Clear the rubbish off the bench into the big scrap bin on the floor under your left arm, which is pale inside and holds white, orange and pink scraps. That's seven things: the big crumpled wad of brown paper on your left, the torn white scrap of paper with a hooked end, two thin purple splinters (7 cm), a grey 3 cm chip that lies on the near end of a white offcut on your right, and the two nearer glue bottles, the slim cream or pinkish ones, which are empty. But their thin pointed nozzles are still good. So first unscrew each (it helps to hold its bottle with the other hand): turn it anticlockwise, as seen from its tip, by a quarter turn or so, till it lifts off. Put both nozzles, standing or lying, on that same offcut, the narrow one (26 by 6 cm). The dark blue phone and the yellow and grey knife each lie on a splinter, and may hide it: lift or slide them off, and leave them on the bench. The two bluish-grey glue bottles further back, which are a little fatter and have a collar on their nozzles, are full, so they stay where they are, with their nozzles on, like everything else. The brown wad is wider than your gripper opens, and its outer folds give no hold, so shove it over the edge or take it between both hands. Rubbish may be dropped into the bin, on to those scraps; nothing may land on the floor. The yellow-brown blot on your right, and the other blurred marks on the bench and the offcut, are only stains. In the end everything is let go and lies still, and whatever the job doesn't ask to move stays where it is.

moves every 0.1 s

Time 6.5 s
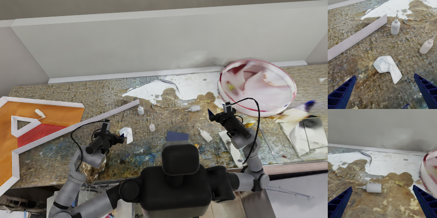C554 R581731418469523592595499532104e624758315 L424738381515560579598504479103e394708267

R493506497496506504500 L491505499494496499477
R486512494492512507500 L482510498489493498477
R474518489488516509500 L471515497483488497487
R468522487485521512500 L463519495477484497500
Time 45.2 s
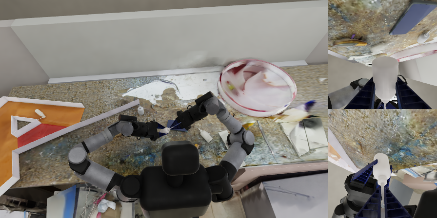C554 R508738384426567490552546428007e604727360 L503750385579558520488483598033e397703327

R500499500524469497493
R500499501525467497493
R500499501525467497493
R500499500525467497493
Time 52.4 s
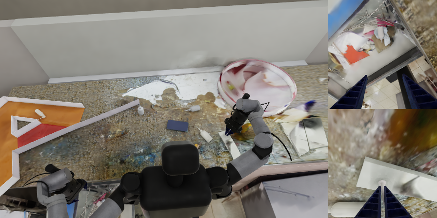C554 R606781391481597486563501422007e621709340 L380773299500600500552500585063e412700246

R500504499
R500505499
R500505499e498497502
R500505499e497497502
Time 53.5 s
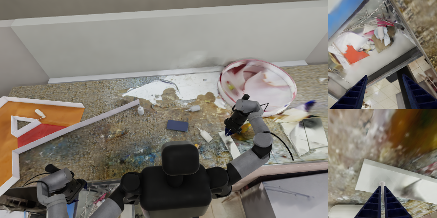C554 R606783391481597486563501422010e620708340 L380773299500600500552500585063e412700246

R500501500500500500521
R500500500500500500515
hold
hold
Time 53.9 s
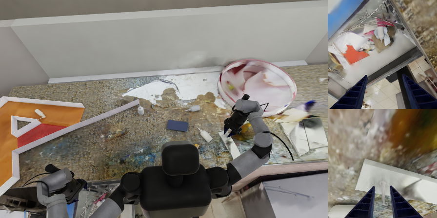C554 R606783391481597486563501422027e620708340 L380773299500600500552500585063e412700246

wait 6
R500487500
R500474499
R497471502501505499540
R493475503501509499540
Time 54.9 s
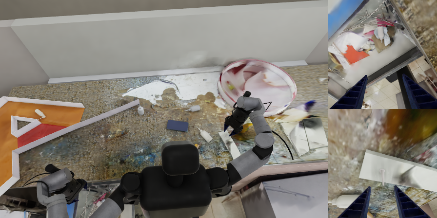C554 R605775391481597487558500419051e620706339 L380773299500600500552500585063e412700246

R485486503500517498528
R479496503500524496509
R473500502500530495500
R469501502499536495500
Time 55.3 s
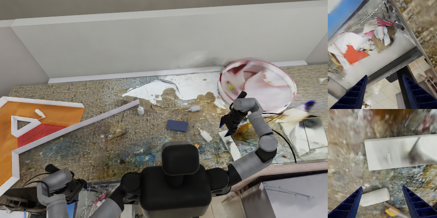C554 R596773392483598493519496402069e622703335 L380773299500600500552500585063e412700246

R468501503499537494500
R467501503500536494500
R467501503500536494500
R467501502499537494500
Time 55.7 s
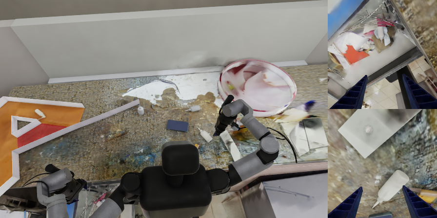C554 R583773394491600499460496409069e621701335 L380773299500600500552500585063e412700246

R466501502499536494500
R467501503500536494500
R473501502500528495500
R480500501500520496500e490504516
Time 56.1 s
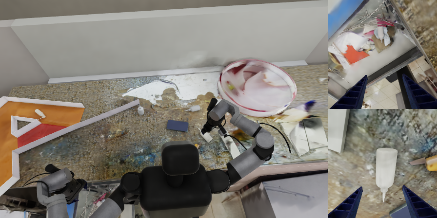C554 R571774395499600501421500439069e617700340 L380773299500600500552500585063e412700246

R491500501500511498500e495505509
R496500500
hold
hold
R499514501500499500500
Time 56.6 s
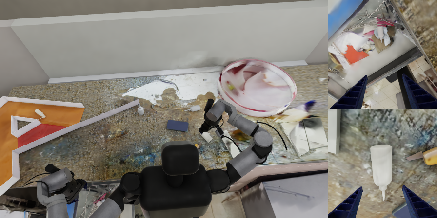C554 R570775395500600501418501443069e616701343 L380773299500600500552500585063e412700246

R498528503
R499533500
R500530499
R500517499499499500460
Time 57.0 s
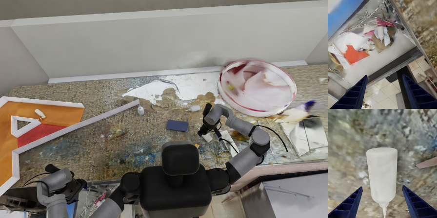C554 R569786396500600501419501442062e616704344 L380773299500600500552500585063e412700246

R500506499499499500460
R500500500500500500460
R500500500500500500464
R499500500500500500468
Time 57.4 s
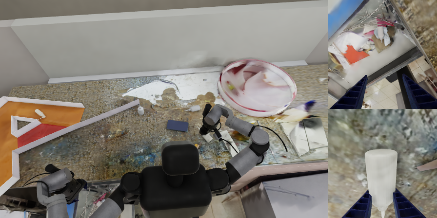C554 R569787396500600501419500442033e616704345 L380773299500600500552500585063e412700247

R500500500500500500468
R500500500500500500468
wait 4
R498484500501498501490 L510496512501502497507
R497469499502497501490 L520493525502505494507
R485461498509485505490 L530489540504508490500
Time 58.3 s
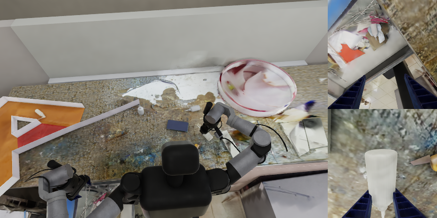C554 R568779395498600504423501437033e617702342 L387771306508600502556494583070e409699250

R472462495515472509490 L537487549505509488500
R467466493518467511490 L539485552505510487500e478492532
R466469492518467511490 L540485552505510487500e479492536
R466473491517468511490 L540486550505510487500
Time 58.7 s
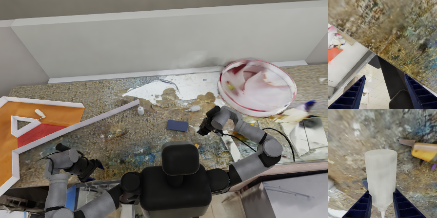C554 R554765393476594523461512409033e623699331 L404765327528596506564477573070e399698264

R465476491517468511490 L542485549505510487500
R464480490517468511490 L544484548505509487500
R463483490517468511490 L546485547506509487500
R462486490517469511490 L549485544506510487500
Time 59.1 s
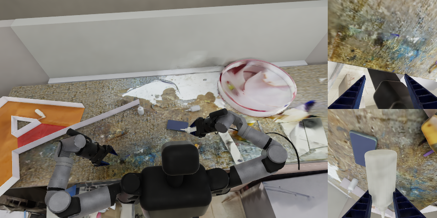C554 R538756389448581527505534406033e625700326 L424759347548588506567459562070e392699281

R462488490516469512490 L551485542505510486500
R460490489516468511490 L553485540505510486500
R460491491516469511490 L554486537506510487500
R459492490516469511490e492524532 L556486534506509487500
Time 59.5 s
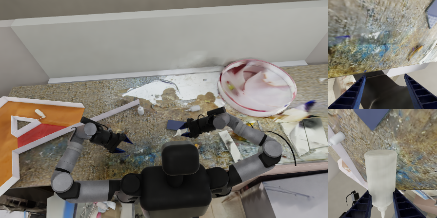C554 R520752384425565514539560430033e623704333 L447754363565576504565442549070e390701299

R459494490516469511490e488531538 L557485533506509486500
R458493489516468512490 L557486532505510486500
R459493490516469512490 L557486531505510487500
R467493493513475510490 L558486531506509487500
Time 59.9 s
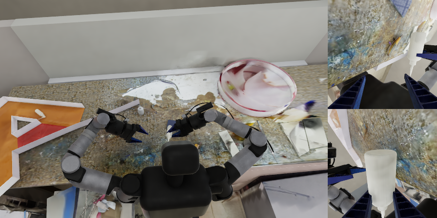C554 R503749378415551490552580470033e615716349 L472748376580561498557426535070e393704319

R474494495509481507490 L558485531506509487500
R487496498505490503490 L546488526504507489500
R497498501 L535491521503505491500
L517495512502502495500
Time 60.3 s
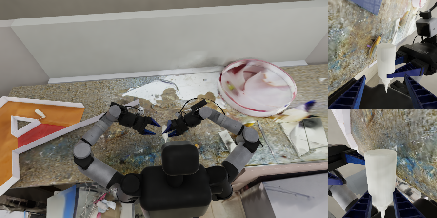C554 R498748377415549482552584482033e610720355 L490744385587549492549417526070e400708334

L505498504
L499499502
hold
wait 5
L513507499500500500490
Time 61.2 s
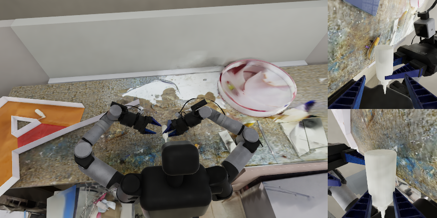C554 R498748378415549482552584482033e610720355 L491744386588548494548416525068e400708335

L526514497500500500490
L532518493499501501495
L530518494
L517510495499501500460
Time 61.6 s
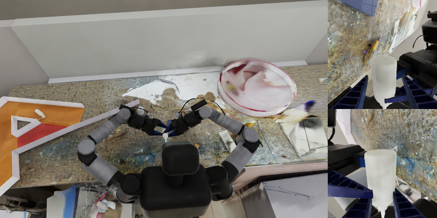C554 R498748378415549482552584482033e610720355 L503750384587548493548416526054e403710339

L505504497499501500460
L500502499500500500460
L501500499500500500466
L501500499500501500467
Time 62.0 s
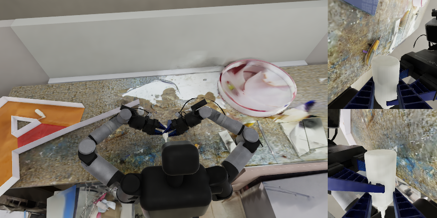C554 R498748378415549482552584482033e610720355 L503750384587548493548416526035e403710339

L501500499500501500466
L501500500
L500499500
L500499499
L501500500
R499500499500500500522 L501500500
R499500499500500500522 L500499500
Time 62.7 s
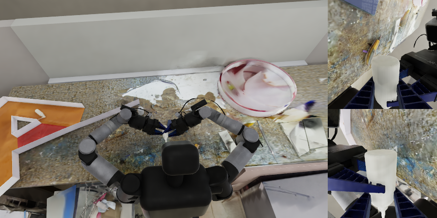C554 R498748377415549482552584482043e610720355 L503751384587548492548416525035e403710340

R500500500500500500518 L500499500
hold
hold
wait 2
R515492503
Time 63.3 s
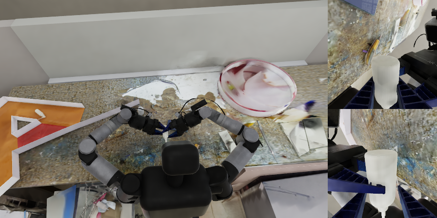C554 R499748377415549481552584482054e610719354 L503750384587548492548416525035e403710339

R529483506
R539468513497509494482 L500500500493493501490
R543457515493517487482 L500500500487487501490
R533453512493521484490 L499502499482483500490
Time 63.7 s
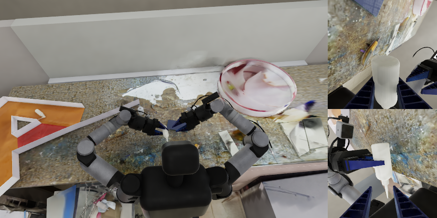C554 R515734382420559491558574466037e615709348 L503750384588548498544421543035e402709337

R523458510492522483500 L499502500478480500490
R513470505494518485500 L499502500477479501490
R507480503496515488500 L500501499477479501490
R496496497495513489500 L500501498477480501490
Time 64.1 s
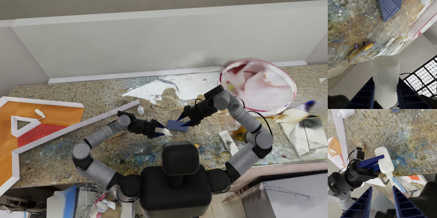C554 R520724384433574504559557442036e613698345 L503750385586550509525443578035e399705331

R488506494495512489500e488492508 L500502498478480501490
R491507494498505494500e492498507 L500502499478479501490
R497501497 L499502499478479501490e498492491
R500500500 L499501499481482501490e499493493
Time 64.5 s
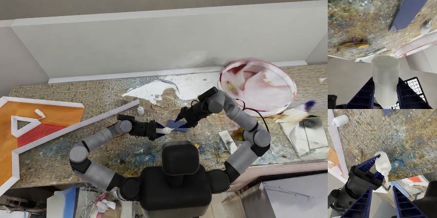C554 R517725382439579507559550437036e610697347 L502750385581556518497473596035e398700327

L501499499485486500490
L501501499492493500490
L500501500
hold
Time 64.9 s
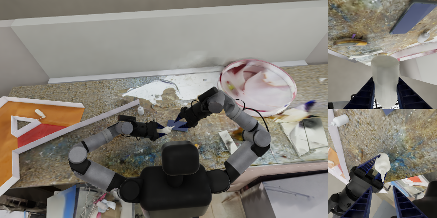C554 R517725382439579507559551437036e610697347 L502750385579558519488483598035e398699326

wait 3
R493509500
R486519499
R484523498
R486520499
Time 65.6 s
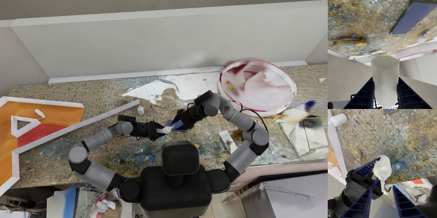C554 R512732383439579507558551437036e610698349 L502750385579558519488483598035e398699326

R492511499499500499464
R498504499499500499464
R500500500500500500479
R500500500500500500492
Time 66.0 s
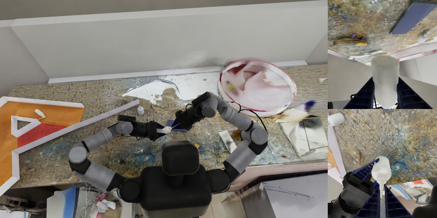C554 R510734382439579507558550436009e609699350 L502750385579558519488483598035e398699326

R500500500500500500492
R500500500500500500492
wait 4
R500500500508490499492
R500500500516480498492
R500500500523470498492
R500499500529462497492
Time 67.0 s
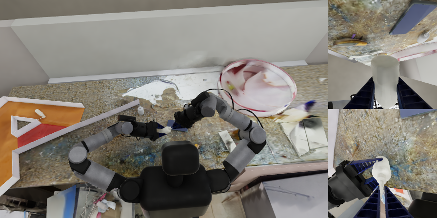C554 R511734382439579507576561478009e607700352 L502750385579558519488483598035e398699326

R500499501531459497492
R500499500532458497492
R499499500532459497492
R499499500532458497492e492513511
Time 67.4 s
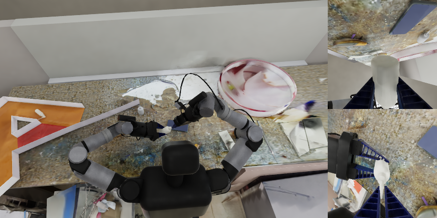C554 R511734382439579507568547556009e605702355 L502750385579558520488483598035e398699326

R499499500532458497492e492515511
R498499499532458497492
R498499499529461497492
R498499498526465498492
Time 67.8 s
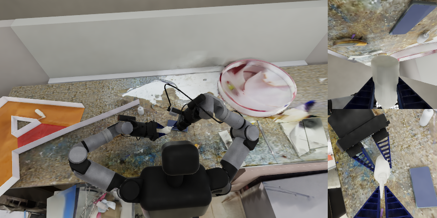C554 R511734383440579507520507598009e603706358 L502750385579558520488483598035e398699326

R501495498514482500492
R504492497502496500492
R508486497
R511482498
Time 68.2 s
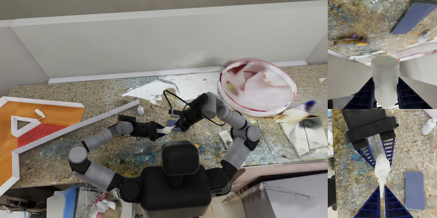C554 R514730382440579506510500599009e603706357 L502750385579558519488484598035e398699326

R510483498
R509486499
R505492500
R501497500
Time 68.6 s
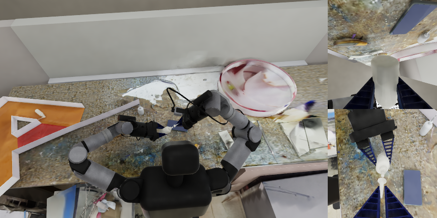C554 R517726382439579506510500599009e605704356 L502750385579558519488483598035e398699326

hold
hold
R513506499498507499492 L486502494500501503490
R525513499495515498492 L472505488500503505490
R540521499492523496492 L456507481501504508490
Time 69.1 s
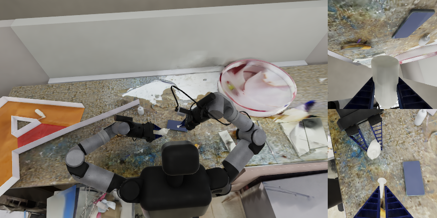C554 R524729381443581512527505596009e610704350 L494752381577562517492482598035e396699320

R551527498489529495492 L445509476500505510490
R555529498489531494492 L441509474500505510490
R555530498489531494492 L441509476500505510490
R555530497488531494492 L441509475500505510490
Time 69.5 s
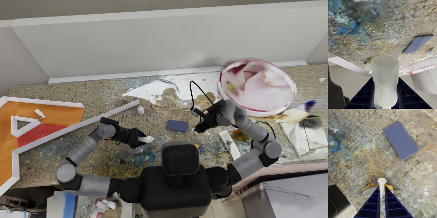C554 R547741381457588522568515572009e622702334 L470756371567573511504481598035e391701305

R556530497488531494492 L441508475501505510490
R555530497488531494492 L441509474501505511490
R556531497488532494492 L442509473500505511490
R556531497488532495492 L443508471500506510490
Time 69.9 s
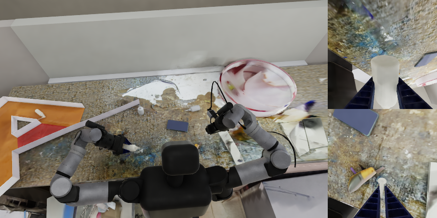C554 R571753380475594522594518530009e626699321 L445759359556583507516482597035e389703292

R555531497488531495492 L444509469500505510490
R555532498488532494492 L446509466500505511490
R555532497488532494492 L448509463500505511490
R554533496488531495492 L451509460500505510490
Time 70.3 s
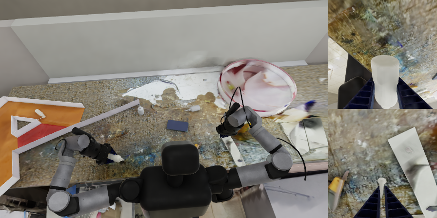C554 R594766379491599513598511481009e627699317 L422763344542591503527484595035e390706279

R553534496488532495492 L452509457500505510490
R542528496490526495492 L454509455500505511490
R532521497492519497492 L456509453500505511490
R516511499496510499492 L459509451500506510490e521493463
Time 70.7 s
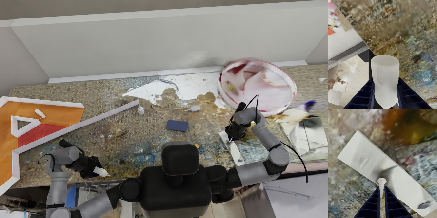C554 R609776378499600502586502449009e628701319 L402767326527596501538488592035e395709265

R506504499499503499492 L461509450500505510490e525487464
L460510448499504511490
L462509448499505510490
L463509448499505510490e528493472
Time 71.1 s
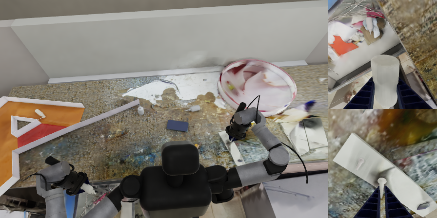C554 R610777378500600502586501448009e628701319 L385771305511599500547494588035e404707251

L463510449500504510490e530488475
L469508456499503508490
L477506466500502506490
L489504483500501503530
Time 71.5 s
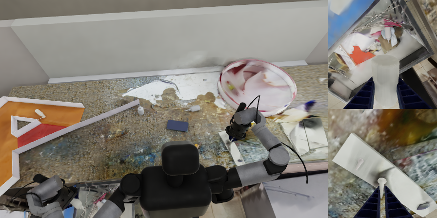C554 R610777378500600501586501448009e628701319 L373774289500600500552500585037e413705243

L498503495500499500530e505487501
L500502500500500500525e503486503
L500501496498500500506
hold
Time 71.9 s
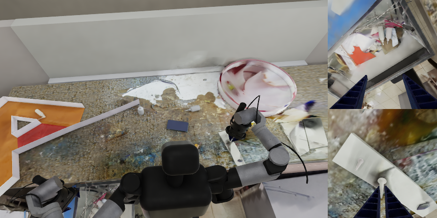C554 R610777378500600501586501448009e628701319 L372774289500600500552500585064e414702244

hold
L501500498
hold
hold
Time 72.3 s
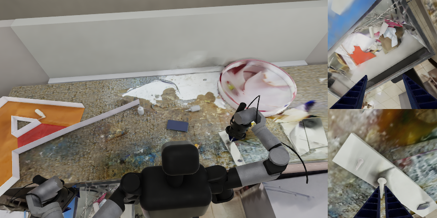C554 R610777378500600501586501448009e628701319 L372774289500600500552500585064e414702244

hold
hold
hold
hold
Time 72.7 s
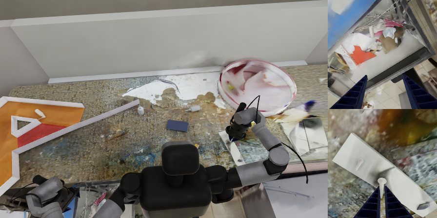C554 R610777378500600501586501448009e628701319 L372774289500600500552500585064e414702244

hold
hold
R499502500
R499505500
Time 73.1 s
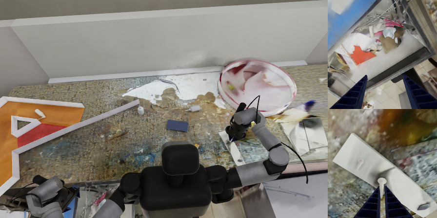C554 R610777378500600502586501448009e628701319 L372774289500600500552500585064e414702244

R499505499
R499505498
R499506499
R499505499
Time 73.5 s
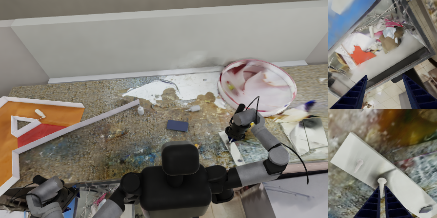C554 R610779378500600502586501448009e628701319 L372774289500600500552500585064e414702244

R499505499
R499506499
R500506499
R500505499
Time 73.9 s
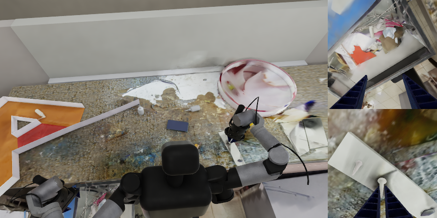C554 R610781378500600502585501448009e628702319 L372774288500600500552500585064e414702244

R500504499
R499504499
R500504500
R500504500
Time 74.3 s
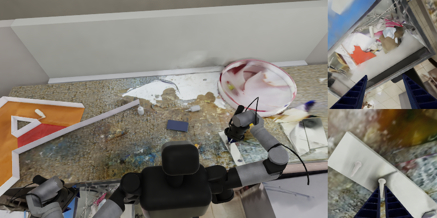C554 R610782378500600502586501448009e628702319 L372774288500600500552500585064e414702244

R500500500
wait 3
R500500500500500500520
R500500500500500500520
R500501500500500500514
hold
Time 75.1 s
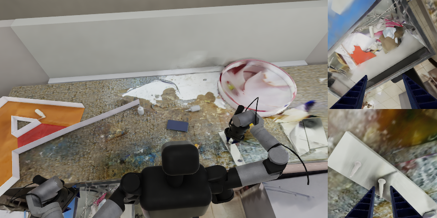C554 R610782378500600502586501448027e628702319 L372774288500600500552500585064e414702244

hold
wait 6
R500485499
R500471499
R502471496501506500500
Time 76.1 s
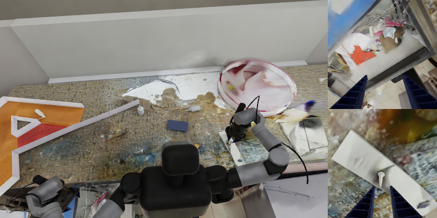C554 R610776377500600501585500447027e628700317 L372774288500600500552500585064e414702244

R503479490501513500500
R508490478500524500500
R510498469500533501500
R513505461499539501500
